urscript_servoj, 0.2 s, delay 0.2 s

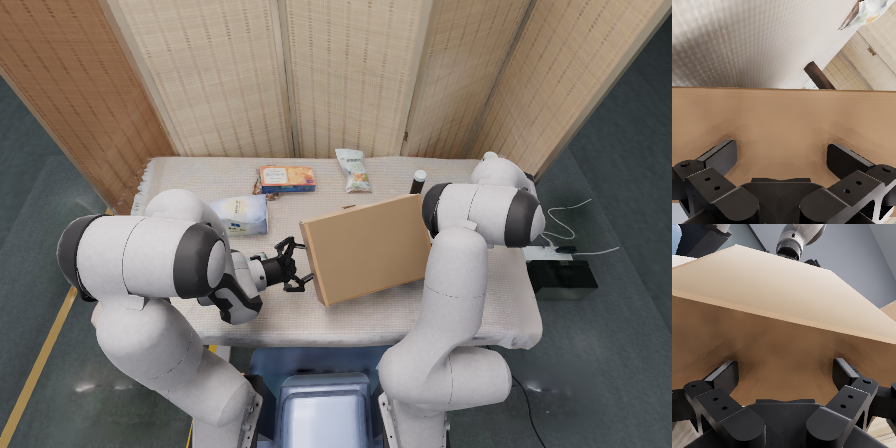R joints -2 41 -38 -113 67 65 97, 453 -321 157, 0 98 -20, 56 16 81, 85. L joints -30 3 23 -167 -120 111 -16, 362 34 147, 43 -86 -27, 77 19 61, 85. Camera -157 -24 1125, 55 -2 -83, 0 -100 2
servoj([-0.0334, 0.7198, -0.6675, -1.9709, 1.1635, 1.1398, 1.6864]) # right
rq_move(0) # right
servoj([-0.5179, 0.0448, 0.4034, -2.9092, -2.0977, 1.9340, -0.2768]) # left
rq_move(0) # left

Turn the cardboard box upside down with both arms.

servoj([0.0987, 0.6605, -0.7393, -2.0437, 1.1362, 1.2706, 2.0700]) # right
servoj([-0.5400, 0.0075, 0.3729, -2.8500, -1.9840, 2.0830, -0.7653]) # left
